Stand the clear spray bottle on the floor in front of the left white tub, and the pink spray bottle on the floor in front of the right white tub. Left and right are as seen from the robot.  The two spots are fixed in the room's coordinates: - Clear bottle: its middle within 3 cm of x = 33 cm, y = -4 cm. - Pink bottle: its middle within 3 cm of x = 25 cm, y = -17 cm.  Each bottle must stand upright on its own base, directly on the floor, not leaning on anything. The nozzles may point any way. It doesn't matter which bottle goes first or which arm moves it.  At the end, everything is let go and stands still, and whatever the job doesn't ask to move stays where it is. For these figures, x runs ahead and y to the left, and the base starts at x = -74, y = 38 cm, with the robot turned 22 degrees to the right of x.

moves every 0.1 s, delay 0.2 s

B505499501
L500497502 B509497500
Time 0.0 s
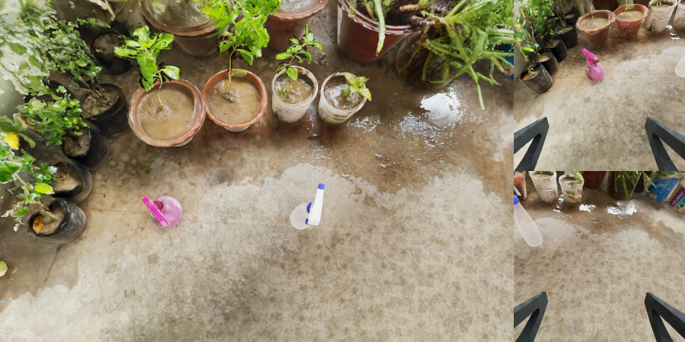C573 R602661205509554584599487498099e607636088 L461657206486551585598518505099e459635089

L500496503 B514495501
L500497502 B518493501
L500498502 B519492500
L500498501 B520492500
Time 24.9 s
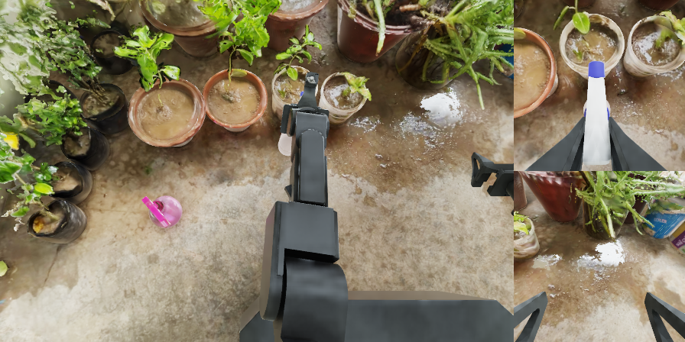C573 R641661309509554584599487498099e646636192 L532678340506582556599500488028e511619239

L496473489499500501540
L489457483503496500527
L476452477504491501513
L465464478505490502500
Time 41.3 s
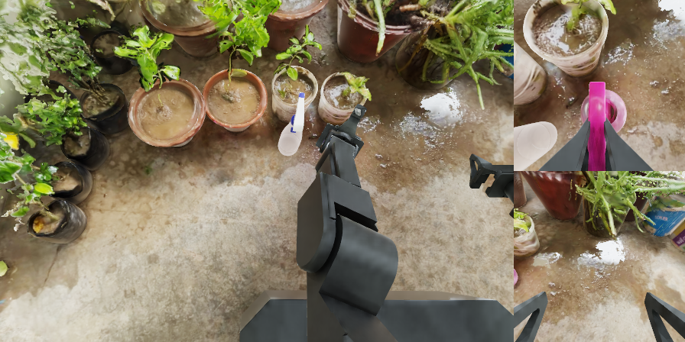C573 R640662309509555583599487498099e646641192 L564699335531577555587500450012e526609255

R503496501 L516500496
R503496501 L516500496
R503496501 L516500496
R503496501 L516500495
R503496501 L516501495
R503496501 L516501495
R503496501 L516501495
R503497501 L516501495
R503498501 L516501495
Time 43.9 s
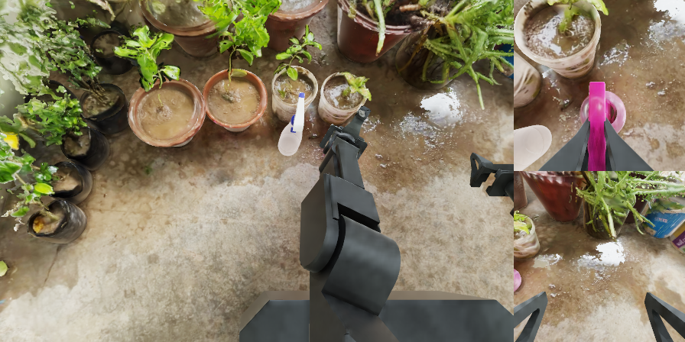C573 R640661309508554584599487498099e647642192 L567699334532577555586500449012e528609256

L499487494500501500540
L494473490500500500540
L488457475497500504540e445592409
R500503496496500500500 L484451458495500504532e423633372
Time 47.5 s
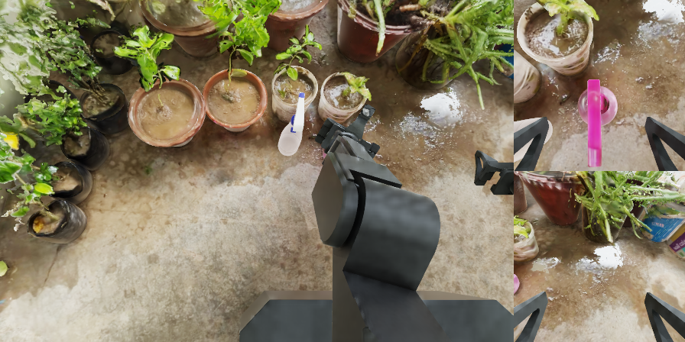C573 R641659310509552585599486498099e647636192 L567691330535578551585497447099e530591263

R497507498 L500490501
R497505498 L500490501
R497505498 L500490500
R497506498 L500491500
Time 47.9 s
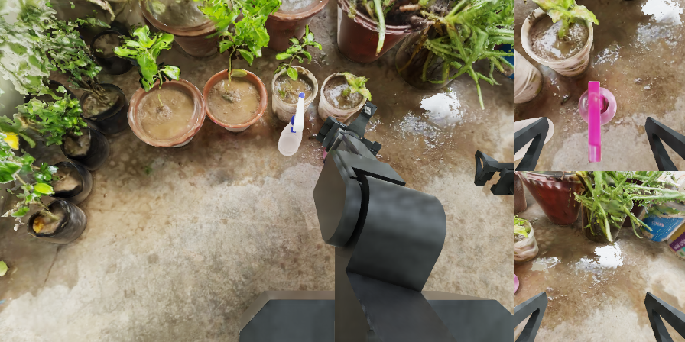C573 R642659310509552585599486498099e646633192 L567688330535578551585497447099e530589263

R497506498 L500490501
R496506498 L500491501
R496505499 L500490501
R496506499 L500491500e495494499
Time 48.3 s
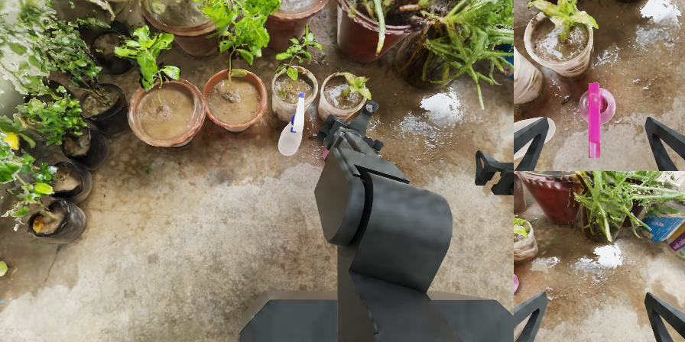C573 R642659310509552585599486498099e646631192 L567686330535578551585497447099e529586263

R496505499 L500490501e495493499
R496504499 L499489502500497498500
R495503500 L498490502
R495504499 L499491501
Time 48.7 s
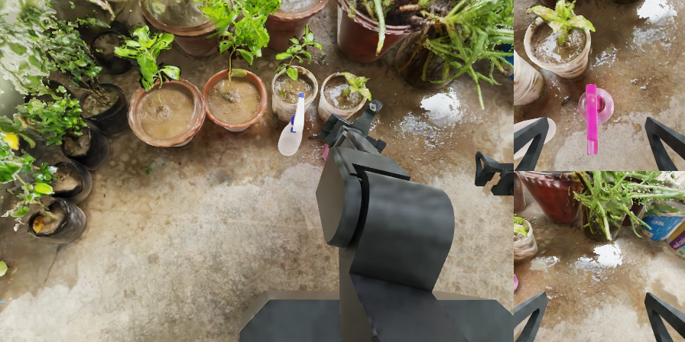C573 R642659310509552585599486498099e646628192 L567683330535578551584498446099e529584263

R495504500 L499491501
R495504500 L499491501
R495504500 L499490501
R494504500 L499491501
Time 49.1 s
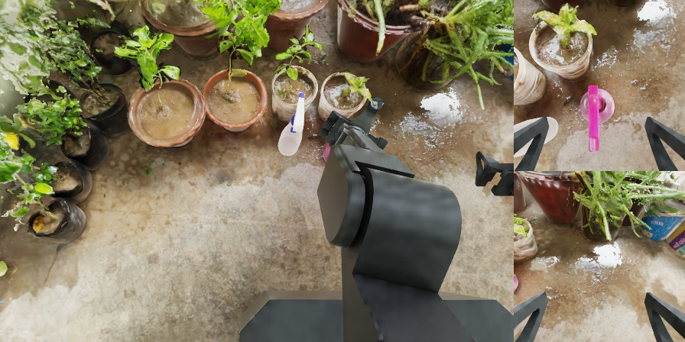C573 R642660309509552585599486498099e646626192 L567681330535578551584498446099e529582263

R494504500 L499490501
R494503501 L499491501
R494503501 L499490501
R494501502 L499491501
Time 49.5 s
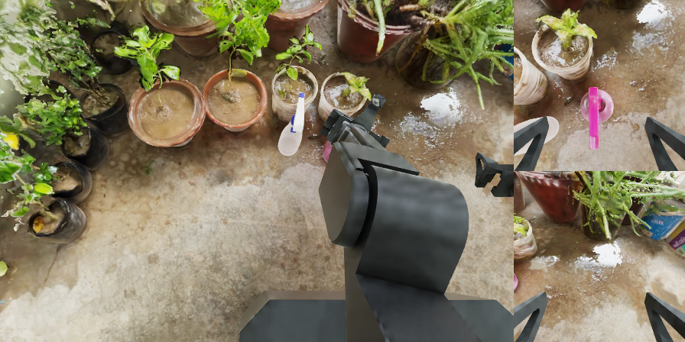C573 R643660309509553584599486498099e645623192 L567678330535578551584498446099e529579263

R493501502 L500493501
R494500503 L500496501
R493501503 L500498500
R493502503
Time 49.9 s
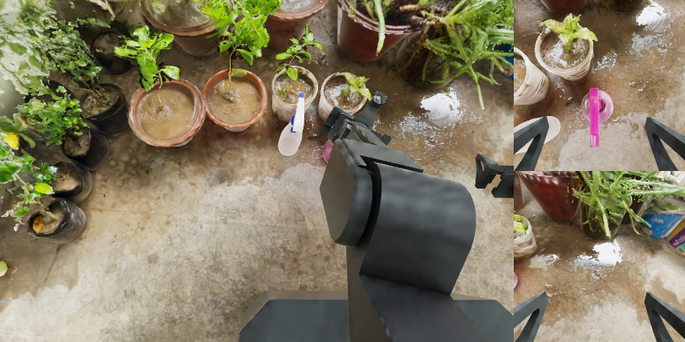C573 R643660308509553584599486498099e645622192 L567676330535578552585498447099e529577263

R493502503
R494502503
R494502503
R495500503
R496500503
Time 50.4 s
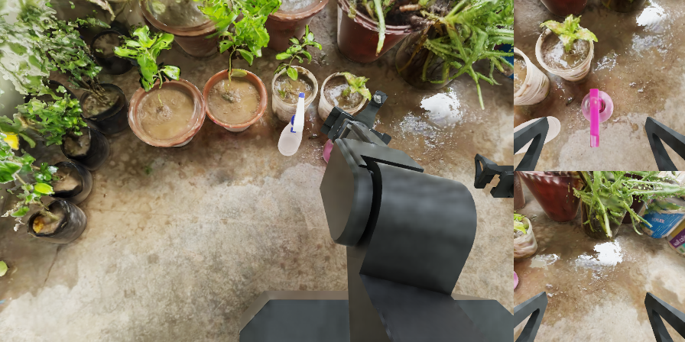C573 R642661308509553584599487498099e645622192 L567676330535578552585498447099e529577263

R496500503
R496500503
R496500503
R496499503
R497499502
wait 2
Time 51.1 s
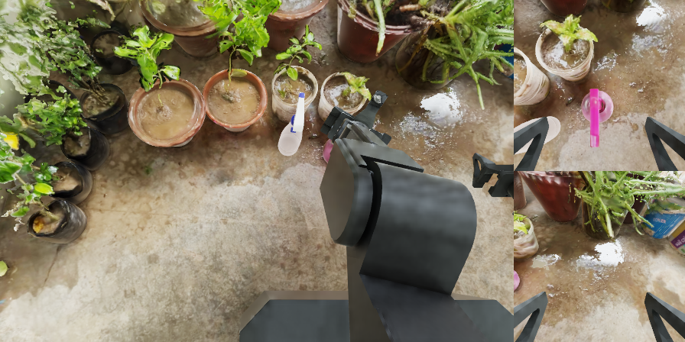C573 R641661309509553584599487498099e645622192 L567676330535578552585498447099e529577263

hold
hold
hold
hold
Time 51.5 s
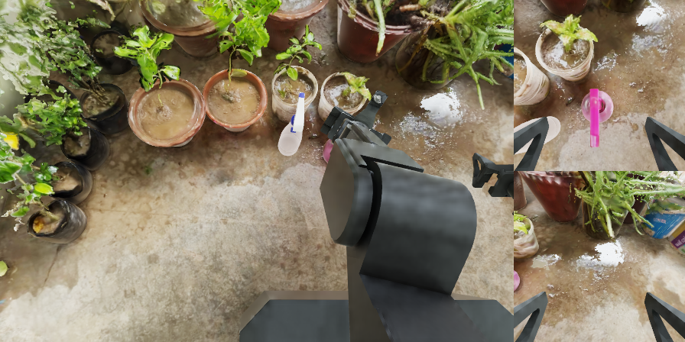C573 R641661309509553584599487498099e645622193 L567676330535578552585498447099e529577263

hold
hold
hold
hold
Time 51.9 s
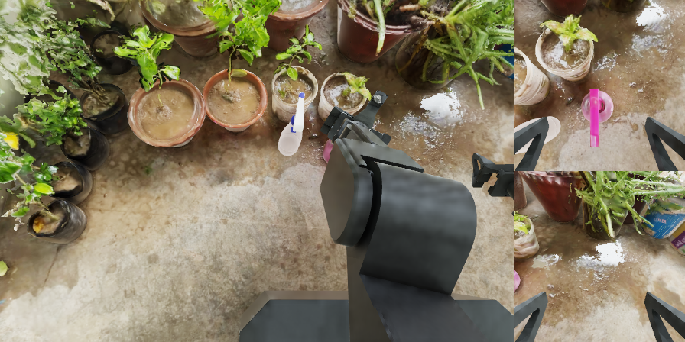C573 R641661309508553584599487498099e645622193 L567676330535578552585498447099e529577263

hold
hold
hold
hold
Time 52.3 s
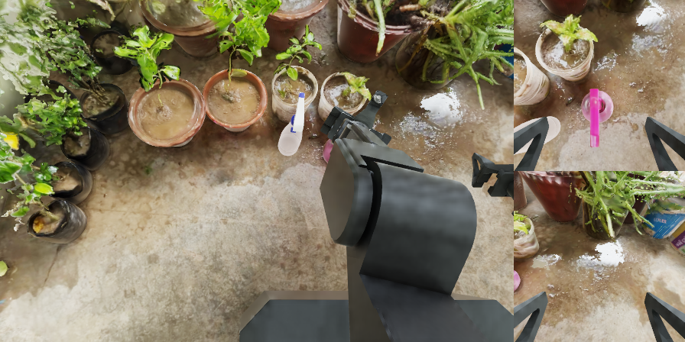C573 R641661309508553584599487498099e645622193 L567676330535578552585498447099e529577263

done
